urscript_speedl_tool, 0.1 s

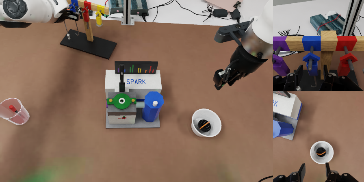R 321 523 332, 0 100 0, 93 0 36, 46. L -253 627 750, 24 63 74, 95 1 -32, 46. Camera 848, 6 87 49, 100 -7 0

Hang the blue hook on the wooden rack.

speedl(in_tool([0.000, 0.000, 0.000, 0.00, 0.00, 0.00]), a=5) # right
rq_move(123) # right
speedl(in_tool([-0.010, -0.003, -0.148, -0.02, -0.05, -0.05]), a=5) # left
rq_move(121) # left
